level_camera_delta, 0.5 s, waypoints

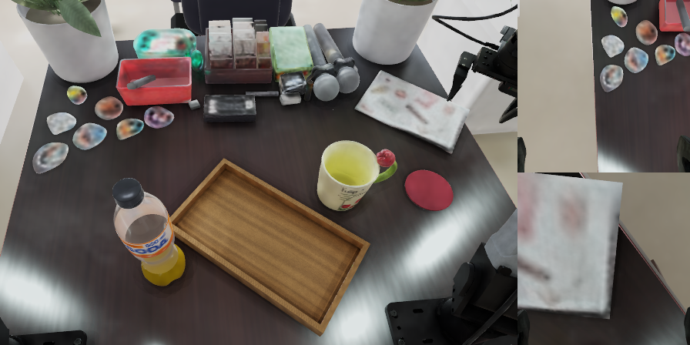R 432 481 487, -7 100 -1, 88 6 -48, 98. L -380 251 320, -5 89 46, 99 -1 11, 98. Camera 562, 3 83 56, 100 -4 0

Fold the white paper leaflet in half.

R509500508502505498500
